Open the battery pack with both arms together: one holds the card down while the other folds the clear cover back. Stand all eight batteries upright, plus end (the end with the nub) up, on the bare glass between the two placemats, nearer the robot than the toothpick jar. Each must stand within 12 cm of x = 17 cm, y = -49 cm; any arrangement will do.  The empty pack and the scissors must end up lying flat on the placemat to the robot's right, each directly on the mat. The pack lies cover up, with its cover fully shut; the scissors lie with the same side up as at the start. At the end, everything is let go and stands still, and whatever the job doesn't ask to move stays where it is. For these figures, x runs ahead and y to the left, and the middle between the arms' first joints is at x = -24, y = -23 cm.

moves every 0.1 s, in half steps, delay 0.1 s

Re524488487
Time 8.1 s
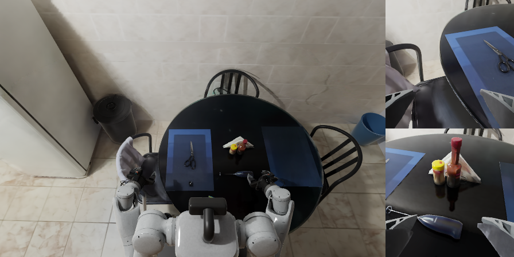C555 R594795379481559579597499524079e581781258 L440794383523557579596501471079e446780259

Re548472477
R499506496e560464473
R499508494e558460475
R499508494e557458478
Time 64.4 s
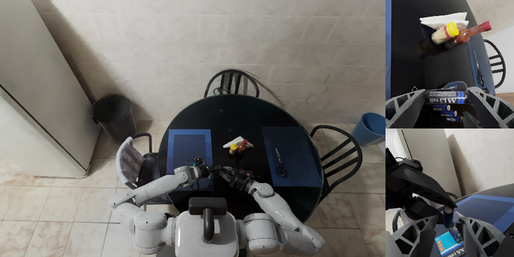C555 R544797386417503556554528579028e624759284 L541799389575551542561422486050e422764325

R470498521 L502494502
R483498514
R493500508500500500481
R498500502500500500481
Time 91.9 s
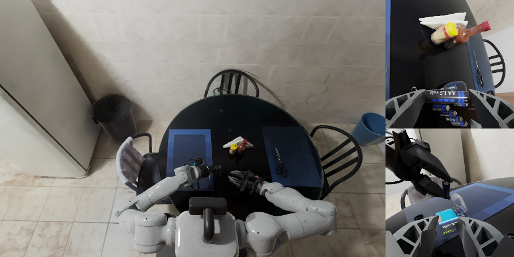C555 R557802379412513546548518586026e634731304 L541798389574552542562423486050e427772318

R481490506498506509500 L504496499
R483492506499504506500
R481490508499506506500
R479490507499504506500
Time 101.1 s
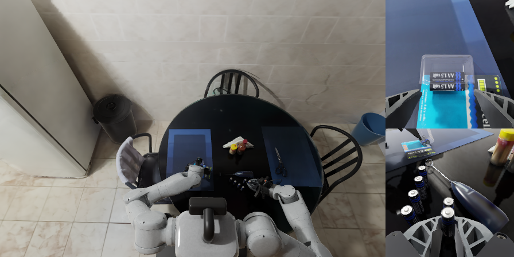C555 R588822375437558552564500577013e625753269 L515823401512582556598500479064e436770330

hold
R500514500 L503518512
R500526500 L503534522
R498522500 L500532518
R498510500 L501520512
R500502500500500500516 L503508505500498500482
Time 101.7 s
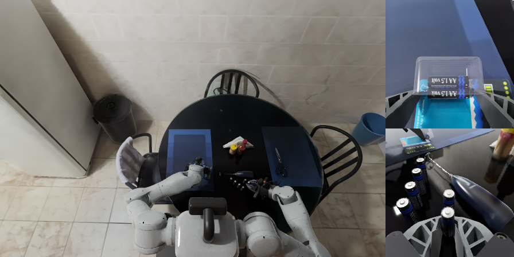C555 R588825375437558552564500577013e624754270 L515828404512582556598500479064e437770331

R500502500498500500516 L502502502500498500482
R500502500498500500510 L502500500500500500490
hold
R500472500 L500482490500500498500
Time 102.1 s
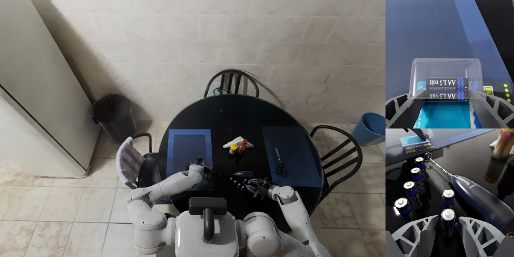C555 R588826375437559552564500577028e624754270 L515829404512582556598500479050e438770331

R500444500 L498462482
R480438504504498507500 L514452479497500484506
R462450504503498514500 L528456478494500473500
R447464509505500522500 L533460481493500467500
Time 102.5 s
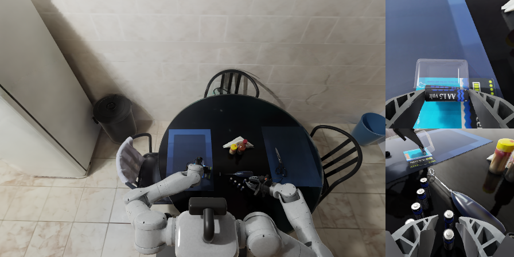C555 R587817376436557552563501577028e625752269 L516823401516582555598496479050e435770330

R439470513505500525500 L535464480492500465500
R435474514506500527500 L533466483492500465500e487512470
R436470518507500525500 L535468482492500465500e491514469
R434472518505500525500 L535468480492498465500
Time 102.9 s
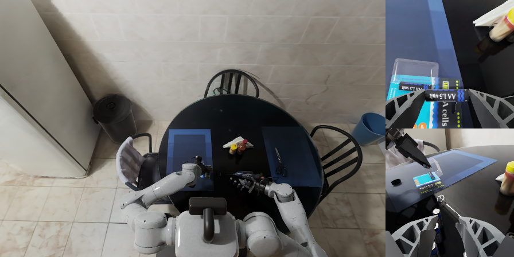C555 R574810378427541554563510577028e622757269 L525814397539577550592468479050e431771325

R434470518506498527500 L535466480493498467500
R434472516506498527500 L535468480493500467500
R436474518506500527500 L535468482492500465500
R436472518506500527500 L533468483490500465500
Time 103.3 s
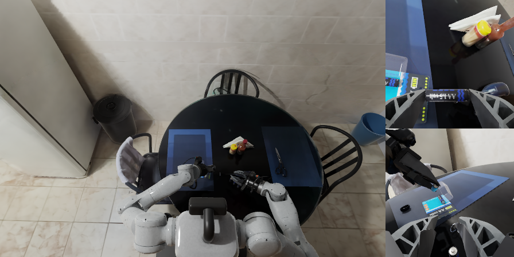C555 R561804381420524555560519578028e617765271 L533807393557568546581444481050e429772321

R436472516506500527500 L533466483490500465500
R436472516506500527500 L533466483493498467500
R436472516506500527500 L533468483493498467500
R443482522503500516500 L522480487493500479500
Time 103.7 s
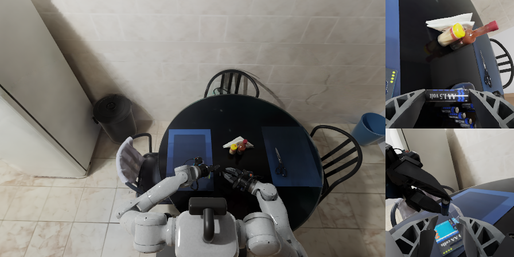C555 R548799385417506556555526579028e610772273 L540800390573554543564425485050e428774316

R451494529 L507492494497500495500e510510490
R468498523 L502496500e509508492
R480498512
R493500506500500500481
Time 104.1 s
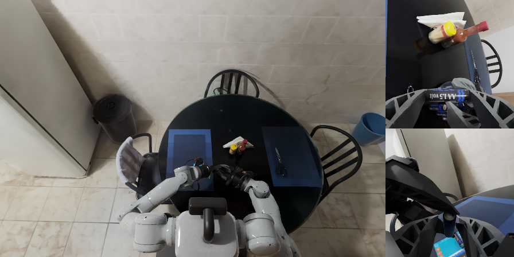C555 R540797389417502556554528579028e605776277 L542798388576550542560421487050e429775314

R497500503500500500481
R498500502500500500490
R498500500
L500498500500500500514
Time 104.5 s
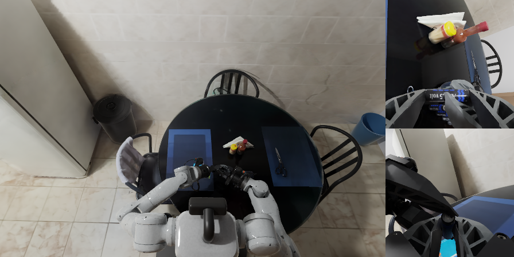C555 R539797390417502556555528579013e605777278 L542798388576550542560421487050e429776314

L502498498500500500514
R498500498500500500505 L502500500500500500509
R500500500 L500500500
R518502490500500498500 L477500497502500508500
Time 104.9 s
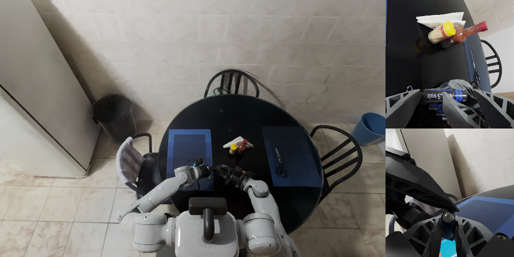C555 R539797390417502556554528579013e605777278 L542798388576550542560421487063e430776314

R537504480499500494500 L455500491503500516500
R554510476497500486500 L454514504505500525500
R562512476496500482500 L463532516507500533500
R567516477496500480500 L468536521510500537500
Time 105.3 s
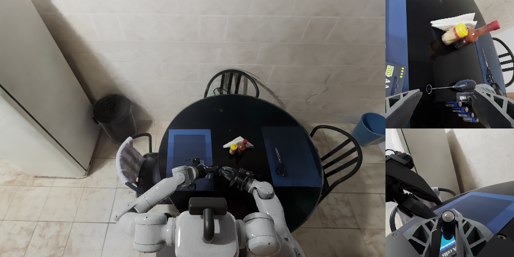C555 R547798386417508556556526579013e609773275 L534801389567560544571431485063e426773315

R566518475496500480500 L470538521510500537500
R566516475496500480500 L470538521508500535500
R564516476496500480500 L470540521508500535500
R564516476496500480500 L468540521508502537500
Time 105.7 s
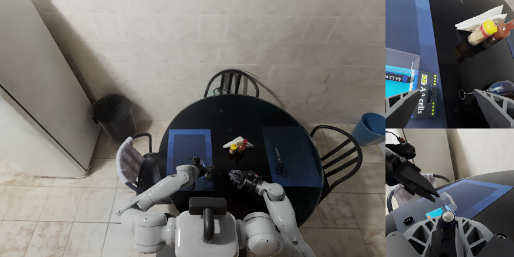C555 R560801382419520556559520578013e616765271 L527809393549573548587454482063e429772320

R564518476494500481500 L469540519508502537500
R566518475494500481500 L468538523508500537500e528508514
R566518475495500478500 L470540521508500535500e531510512
R566518475495500478500 L469542519508500535500
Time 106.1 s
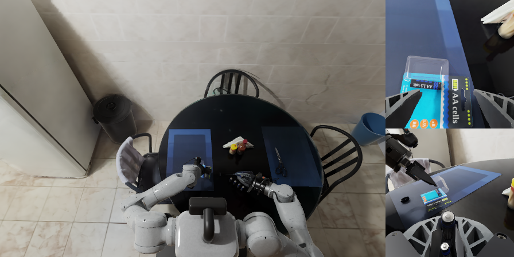C555 R573805377423533555561514578013e621758268 L520817398528580553596480480063e433773324

R566516475496500480500 L467544519506500538500
R567518477496500480500 L482524512503500522500
R567520477494502481500 L497506505
R540512485496502489500
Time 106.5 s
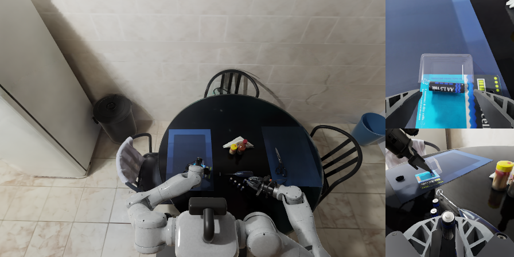C555 R586808373428545553563507578013e624752265 L515823401512582556598500480063e438774326

R526522488497500488500
R526534488497498486500
R527534490495500487500
R515520495496502493500
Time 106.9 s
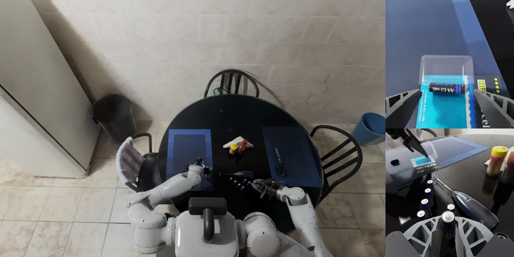C555 R592813371433552552563503578013e625750264 L515823401512582556598500480063e438774327

R503518497499500496500
R502522498499500494500
R500520500
R500516500499500496500
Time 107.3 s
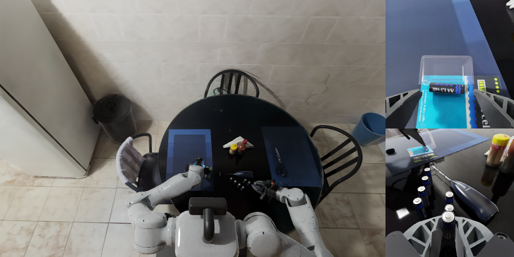C555 R594817370435556552564502577013e625749265 L515823401512582556598500480063e438773327

R502514502
R500510502499500496500
R502510502
R500508500
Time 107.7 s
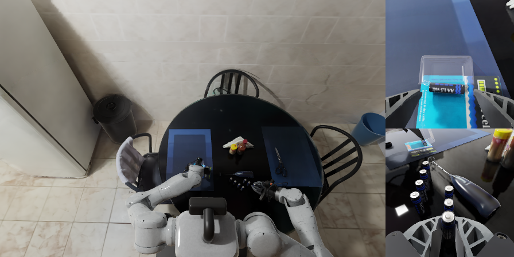C555 R594820370437558552564501577013e625750265 L515823401512582556598500480063e438773327

R500510502500500498500
R500508502
hold
hold
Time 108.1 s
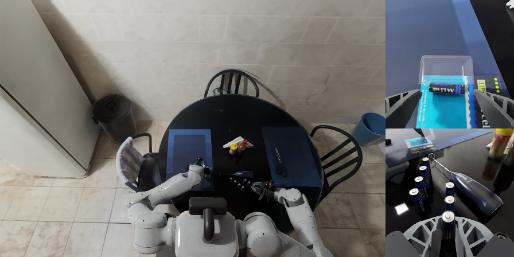C555 R593822370437558551564501577013e625750266 L515823401512582556598500480063e438773327

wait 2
R502510502 L500516508
R502522500 L502534518
R500518500 L500530518
R498510500 L501518512
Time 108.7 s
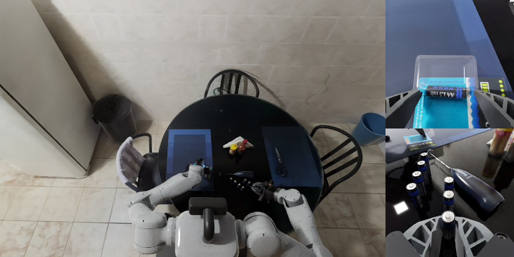C555 R594824370437559551564500577013e625751267 L515827403512582556598500479063e439774327

R498502502502500500516 L501504506502500500482
R500500500500500500516 L500500502502500500482
R500500500500500500510 L500500500500500500490
hold
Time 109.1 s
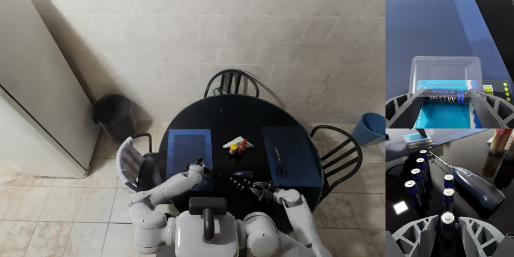C555 R594825370437559552564500577028e625751267 L515829404512582556598500479050e439774328

R498472500 L498480492500500498500
R498444500 L498460482
R480440504501498506500 L512452481499500484506
R463452508503498514500 L528456478496500472500
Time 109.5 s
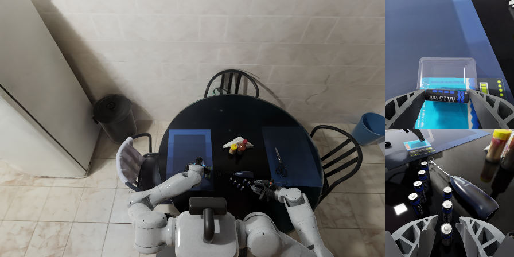C555 R593818371437558552564500577028e625750265 L516824402514582555598498479050e438773327

R448466513504500520500 L531460481493500469500
R440474517505500522500 L535464482492500465500
R436476518505500523500 L532466487494498464500e490512472
R437476522505500523500 L534466485493500467500e493514469
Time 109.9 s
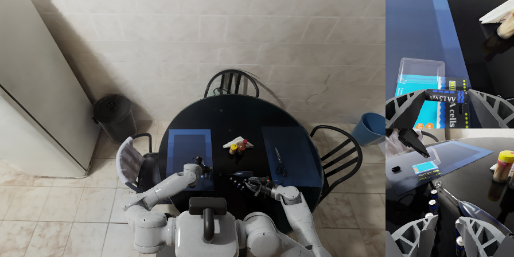C555 R584812373431549553563506577028e624751265 L522817398531580552595477479050e434773324

R435476522507500523500 L535466482492500465500
R435476522507500523500 L534466485492500465500
R435476520505498523500 L531470483493498467500
R437474522505498523500 L532466485493498467500
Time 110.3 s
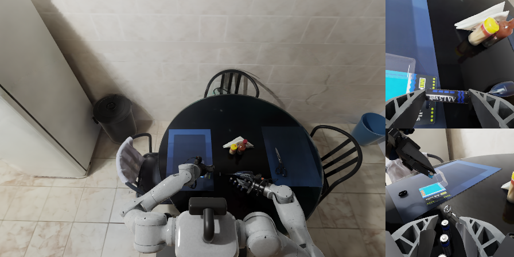C555 R570807377423533555561515578028e620759268 L531809394553571547584450481050e433775318

R437474522505500523500 L533466481490500465500
R437476520505500523500 L532466485492500465500
R437476520507500523500 L534468485493500467500
R439476521507500523500 L533470483493498467500
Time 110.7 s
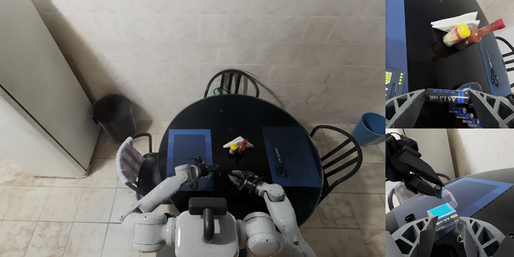C555 R559802381419520555558521578028e616765270 L537802391568559544571431484050e432777314

R437476522505500523500 L520478490496498480500
R437476522505500523500 L507492492
R444486524503500514500 L502492500
R453496529 L502496500
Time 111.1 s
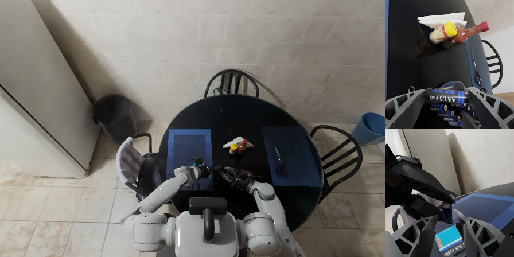C555 R545798386417503556554527579028e608773274 L542798388575551542560421487050e432778311

R468496521
R480498512
R493500506500500500481
R498500502500500500480
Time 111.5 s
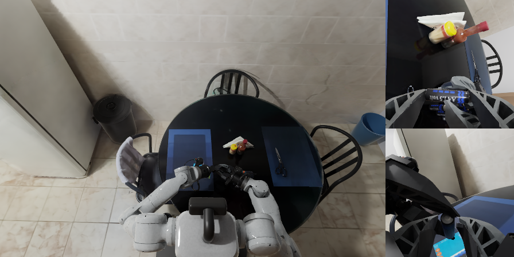C555 R539797389417502556554527580024e605776278 L542798388575551542560421487050e432778311

R500500500500500500490
hold
L500498502500500500514
L500498502500500500514
